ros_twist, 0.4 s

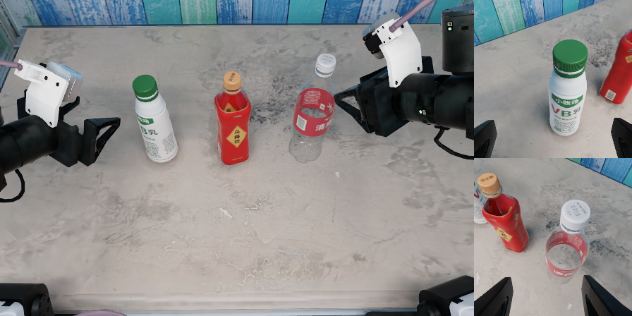R 277 -168 279, 66 48 -58, 59 -81 -1, 49. L 288 223 220, 77 -48 -42, -53 -85 -2, 81. Camera -114 0 700, 55 0 -83, 0 -100 0

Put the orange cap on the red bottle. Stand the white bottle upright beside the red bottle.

right_twist: {linear: {x: -0.001, y: -0.065, z: -0.005}, angular: {x: 0.09, y: -0.08, z: -0.05}}
right_gripper: {position: 0.049}
left_twist: {linear: {x: -0.013, y: 0.008, z: 0.002}, angular: {x: 0.03, y: 0.06, z: -0.05}}
left_gripper: {position: 0.082}
